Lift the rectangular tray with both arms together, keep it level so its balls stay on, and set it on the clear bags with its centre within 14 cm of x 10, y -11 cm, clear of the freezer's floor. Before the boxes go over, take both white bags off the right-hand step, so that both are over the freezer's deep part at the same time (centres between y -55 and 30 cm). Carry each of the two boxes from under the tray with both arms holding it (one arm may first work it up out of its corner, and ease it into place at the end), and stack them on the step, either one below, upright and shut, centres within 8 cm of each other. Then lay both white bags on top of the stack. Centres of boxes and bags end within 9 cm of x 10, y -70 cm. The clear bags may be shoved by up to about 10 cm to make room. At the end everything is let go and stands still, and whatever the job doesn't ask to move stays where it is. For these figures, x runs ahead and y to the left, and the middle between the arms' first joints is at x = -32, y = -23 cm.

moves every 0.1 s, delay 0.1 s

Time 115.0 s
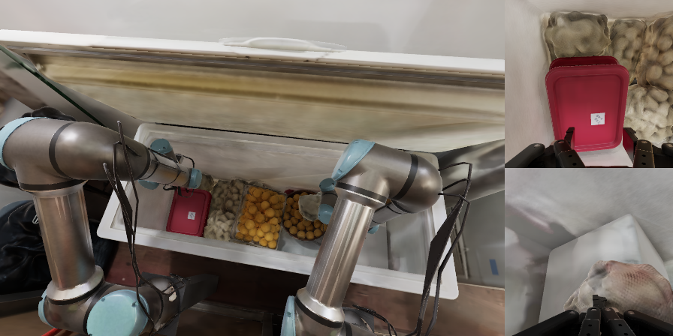C568 R597789273545568442423562513000 L391767326496596473598500483060

R493503503
R493503503
R493503503
R493503503
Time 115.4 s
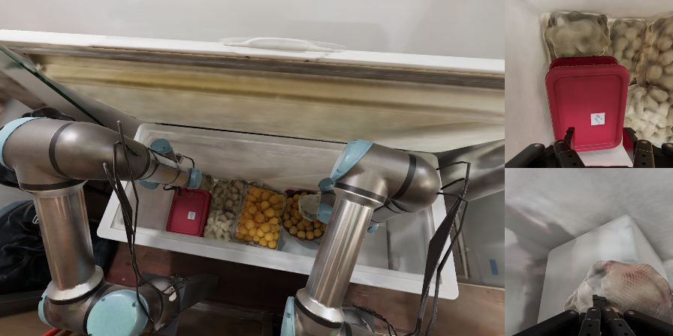C568 R596789273545568442423562513000 L391767326496596473598500483060

R492503503
R492503503
R493503503
R494503503
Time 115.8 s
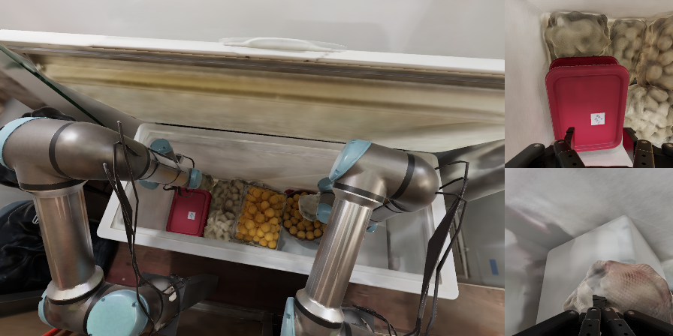C568 R595789274545568442423562513000 L391767326496596473598500483060

R495503502
R496503502
R496503501
R496503501
R496503501
R496503501
R496503501
R496503501
R496503501
R497503501
R497503501
R497503501
R495502502
R493502504
R488502507
R485502511
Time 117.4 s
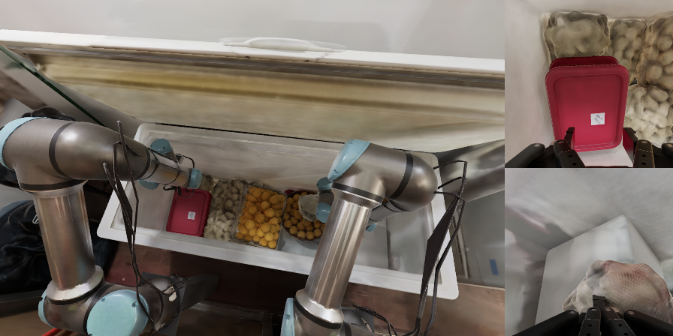C568 R594789274545568442423562513000 L391767326496596473598500483060

R486502510
R489502508
R492499506
R494495504
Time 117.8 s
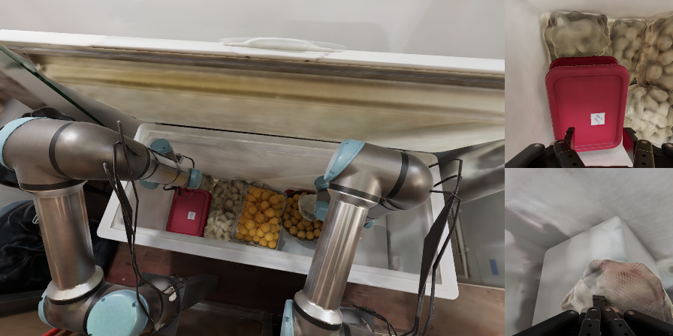C568 R592789276545568442422562513000 L391767326496596473598500483060

R495489503
R496483502
R497480502
R494483506501499497540
